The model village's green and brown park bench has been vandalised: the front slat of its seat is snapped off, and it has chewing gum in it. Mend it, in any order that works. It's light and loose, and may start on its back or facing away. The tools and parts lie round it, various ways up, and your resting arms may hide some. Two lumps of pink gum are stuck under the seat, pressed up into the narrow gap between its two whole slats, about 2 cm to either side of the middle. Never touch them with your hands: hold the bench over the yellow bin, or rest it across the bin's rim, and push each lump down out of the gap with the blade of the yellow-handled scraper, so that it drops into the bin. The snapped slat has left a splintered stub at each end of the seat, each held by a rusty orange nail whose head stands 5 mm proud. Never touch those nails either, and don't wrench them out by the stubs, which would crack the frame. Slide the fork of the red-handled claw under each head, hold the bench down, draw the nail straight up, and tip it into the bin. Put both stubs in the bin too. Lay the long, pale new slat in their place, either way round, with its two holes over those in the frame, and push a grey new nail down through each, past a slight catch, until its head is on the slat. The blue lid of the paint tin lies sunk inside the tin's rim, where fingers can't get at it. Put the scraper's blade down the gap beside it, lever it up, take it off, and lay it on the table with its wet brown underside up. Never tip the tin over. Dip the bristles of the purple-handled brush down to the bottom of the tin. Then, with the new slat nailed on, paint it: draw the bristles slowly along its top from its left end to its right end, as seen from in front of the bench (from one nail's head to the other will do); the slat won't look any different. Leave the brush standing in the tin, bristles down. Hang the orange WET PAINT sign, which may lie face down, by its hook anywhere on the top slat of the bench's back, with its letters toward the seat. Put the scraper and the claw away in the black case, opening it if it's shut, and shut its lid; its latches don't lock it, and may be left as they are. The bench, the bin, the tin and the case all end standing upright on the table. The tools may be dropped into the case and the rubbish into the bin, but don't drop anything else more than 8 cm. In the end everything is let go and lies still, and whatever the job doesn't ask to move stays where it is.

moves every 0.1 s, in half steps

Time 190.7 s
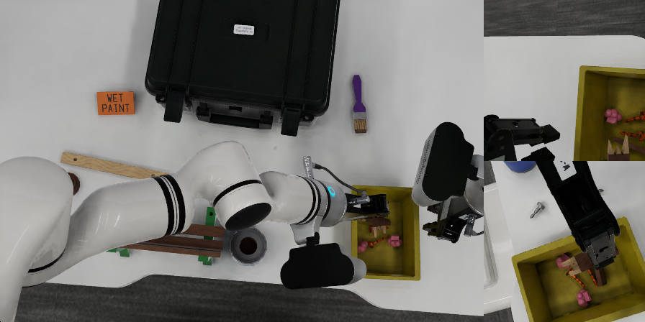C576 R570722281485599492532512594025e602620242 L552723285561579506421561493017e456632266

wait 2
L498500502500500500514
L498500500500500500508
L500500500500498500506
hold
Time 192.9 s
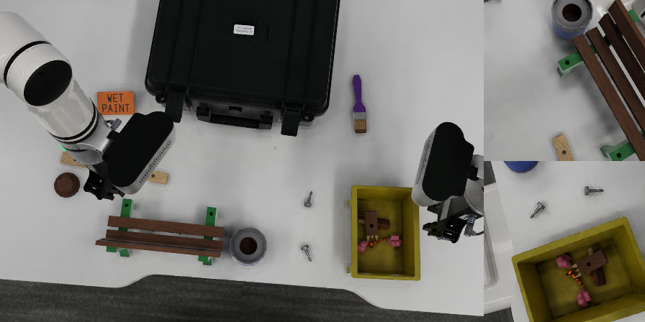C576 R570722281485599492532512594025e602620242 L460716294509599486448493415025e416612274

L494498497
hold
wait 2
L457518533507480505500e487504493
L375546590522444518500e468510481
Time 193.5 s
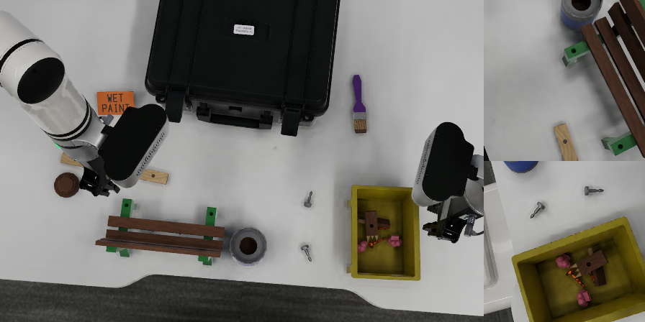C576 R570722281485599492532512594025e602620242 L454719299508599491459495409025e415612273

L338548603527436523500e464510480
L401524551514468515500e481504488
L479504510502494504500
hold
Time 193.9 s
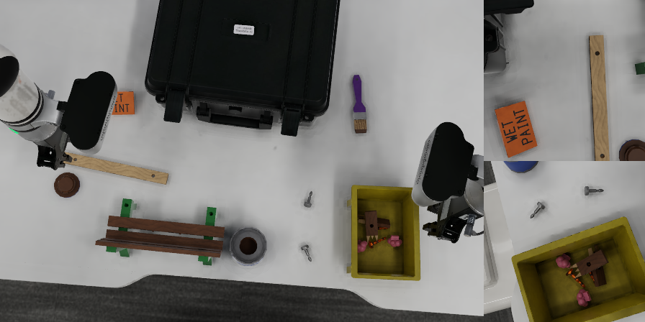C576 R570722281485599492532512594025e602620242 L437723309500600500479500402025e411613271

hold
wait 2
L500500500500500500505
L500500500500500500505
hold
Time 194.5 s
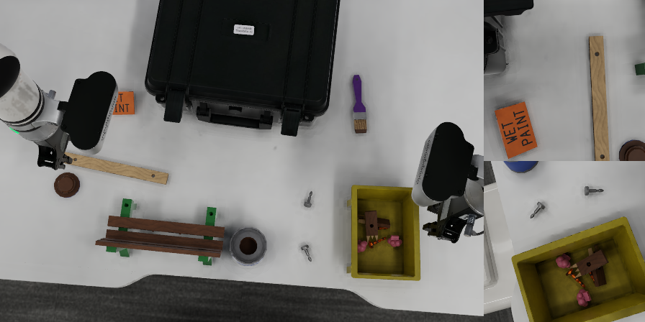C576 R570722281485599492532512594025e602620242 L437723309500600500479500402029e412614271

hold
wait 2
L504510502e504508500
L513534505500498498500e520526500
L523564506e538546500
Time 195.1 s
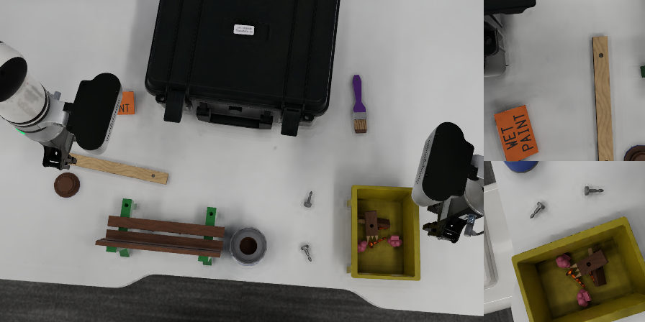C576 R570722281485599492532512594025e602620242 L439728309500600500479500402029e415617271

L526582501e552560496
L525586491e555560490
L517572486e549550488
L509548487e531532490
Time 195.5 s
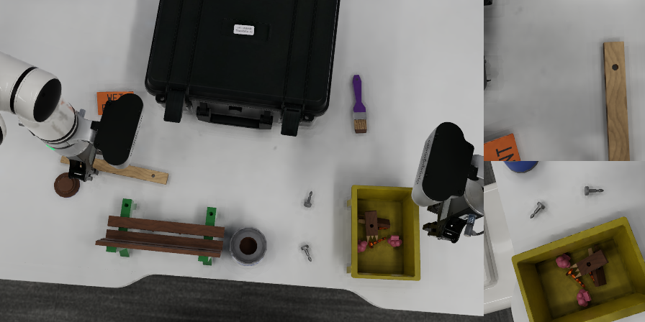C576 R570722281485599492532512594025e602620242 L443742308501600500479500402029e424627270

L503520494e513514494
L500504500
hold
hold
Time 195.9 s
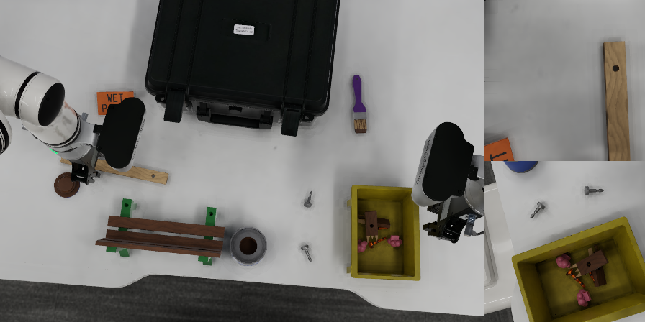C576 R570722281485599492532512594025e602620242 L443744308501600500479500402029e426628269

hold
L500502500500502502470
L500502500500502502470
L500500500500500500482
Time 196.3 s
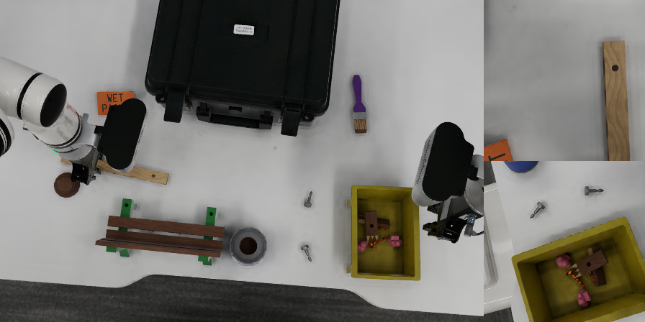C576 R570722281485599492532512594025e602620242 L443744307500600500479500402017e426628270

L500500500500500500483
L500500500500500500483
hold
L506494499e496496502
L526480497500500498490e493488507
L544462497498500498490e491478513
L556446496e494468517
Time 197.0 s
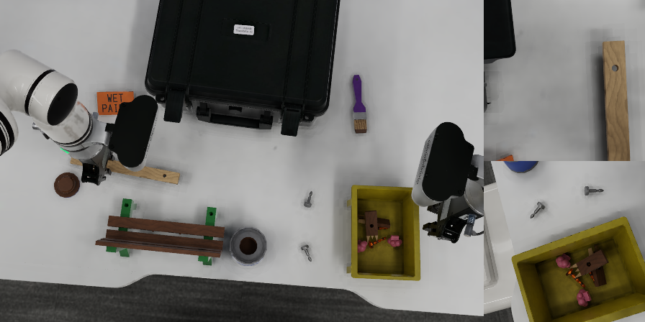C576 R570722281485599492532512594025e602620242 L450739306501600499481499402017e425626271

L559436491500500498490e490462517
L551432486e488460517
L536438484500502502490e490464515
L527450487502504504490e495470511
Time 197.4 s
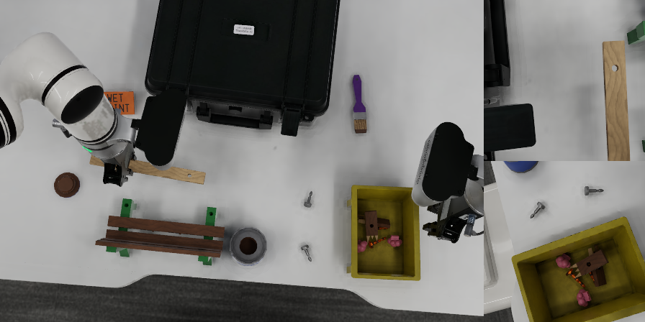C576 R570722281485599492532512594025e602620242 L460727303502600499481499402017e423619274

L515466492e497482506
L504484500e498492504
L498496502
hold
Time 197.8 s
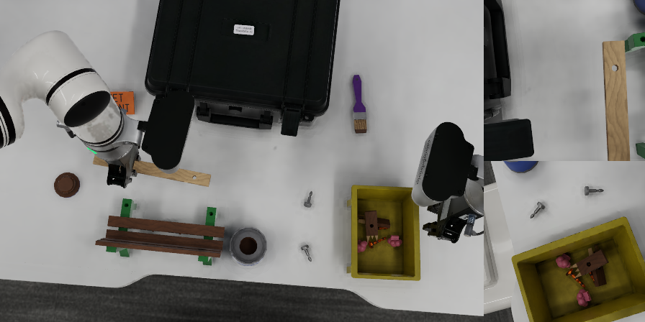C576 R570722281485599492532512594025e602620242 L461724302501600499480500402017e423617274

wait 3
L499504492500498502490e502504498
L506516467498494504490e499518492
L515528438498492502490e496536482
L528530426500492500490e491544477
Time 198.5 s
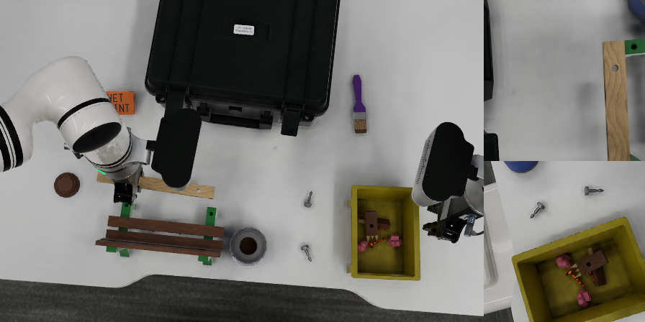C576 R570722281485599492532512594025e602620242 L463727295499600500486500401017e422621273

L529524436502490498490e493540477
L526514459502494496490e498528484
L510506483e499512492
L504502496
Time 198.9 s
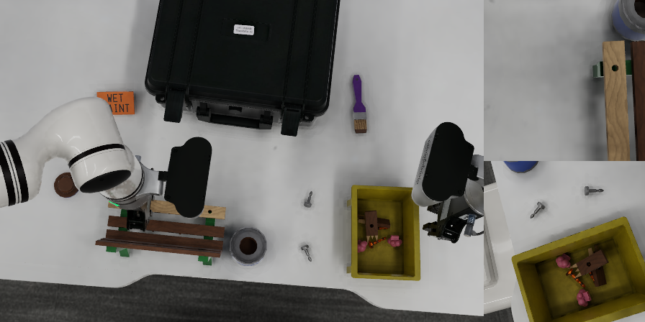C576 R570722281485599492532512594025e602620242 L467730288500600501489501401017e421626270

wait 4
L500502498
L500504500
L500508500
L500508500498500502490
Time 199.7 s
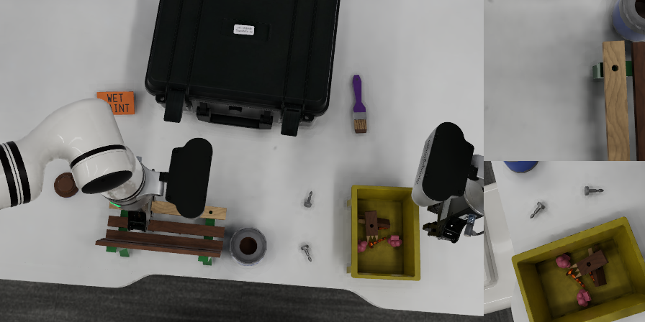C576 R570722281485599492532512594025e602620242 L467731288500600500490500401017e422626269

L500508500
L502506500
L500504498
L502506500
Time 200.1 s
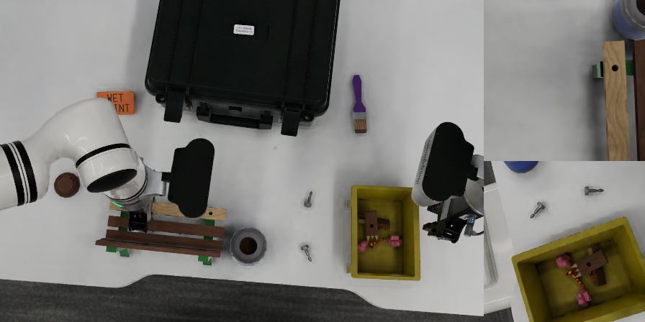C576 R570722281485599492532512594025e602620242 L467732288499600500490500401017e423627270

L500508500
L500508500
hold
hold
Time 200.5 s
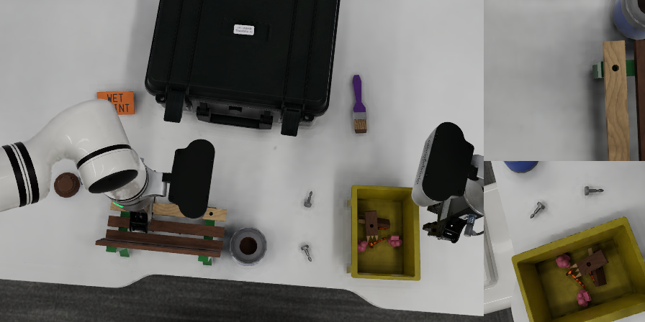C576 R570722281485599492532512594025e602620242 L467733288500600500490500401017e423627269

hold
hold
L500502500500500500514
L500502500500500500505
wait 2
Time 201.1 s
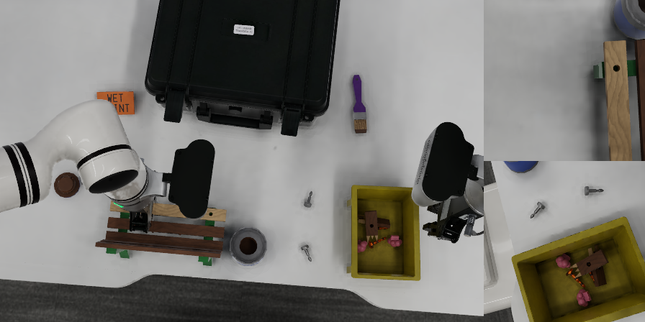C576 R570722281485599492532512594025e602620242 L467733288499600500490500401023e423627269

L500490500
L500480500
L498474502
L498472504
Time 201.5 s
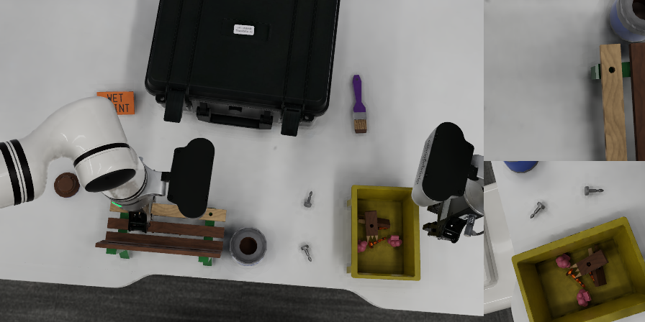C576 R570722281485599492532512594025e602620242 L467730287500600500490500401022e422626270

L498482502
L500492502
hold
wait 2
R494502499500494498500e496502504
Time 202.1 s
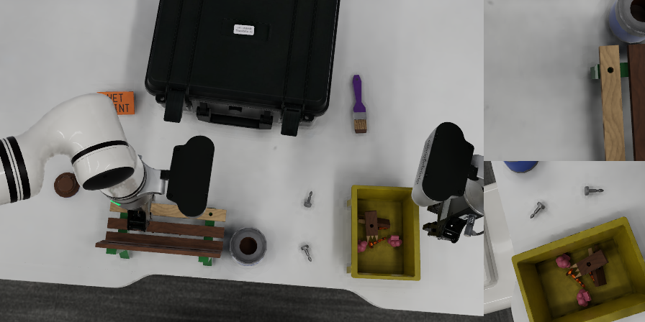C576 R570722281485599492532512594025e601620243 L467728288500600500490500401022e422625270

R481506492499476494500e483506514
R462512484501452488500e467512528
R448514486502432480500e450518538
R439510497505418475500e435520546
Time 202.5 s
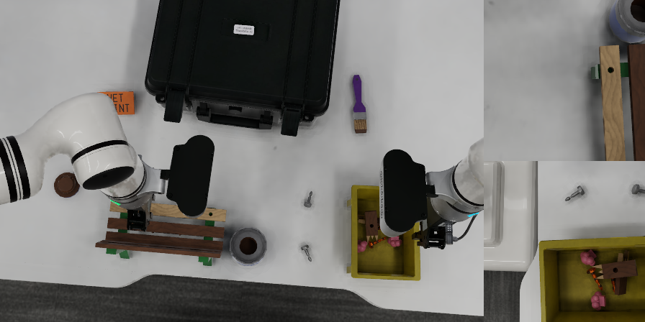C576 R564724279500600490497510599025e594622248 L467728288500600500490500401022e422625270

R431500512511410475500e425518547
R424492527517406472500e420516543
R416482540523408473500e418514537
R406474545526416477500e421510531
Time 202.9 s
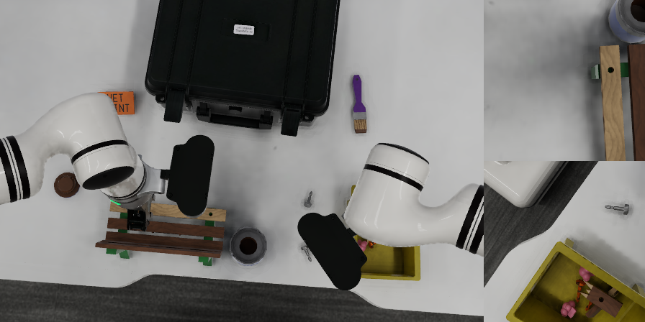C576 R550722285521597511439504579025e580625256 L467728288500600500490500401022e422625270

R412470542524430483500e430506522
R423472533521446488500e445504514
R452480517513468492500e465502508
R476492505504486498500e484502504
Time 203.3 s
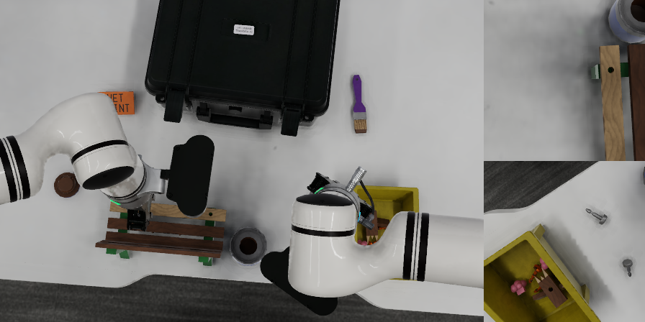C576 R538718290522593529417502556025e570626259 L467728288500600500490500401022e422625270

R494498501
hold
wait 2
R496510504502496500500e496506496
R487536510508488497500e487522489
